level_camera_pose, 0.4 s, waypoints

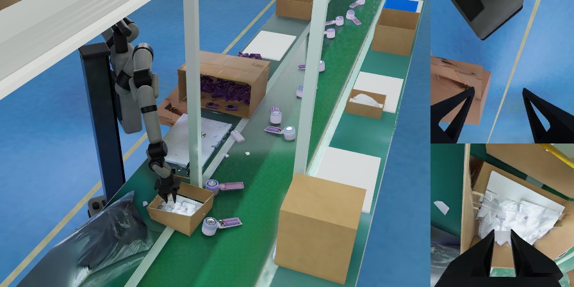R -183 1399 1544, 10 99 -10, 99 -11 -8, 30. L -526 1442 2543, 0 100 1, -98 0 20, 89. Base. Camera 1449, 0 58 81, 100 0 0
R454850636510599490599489492030 L369860886500600501402500520089 B500500500

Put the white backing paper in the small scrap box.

R454852636510599490599489492028
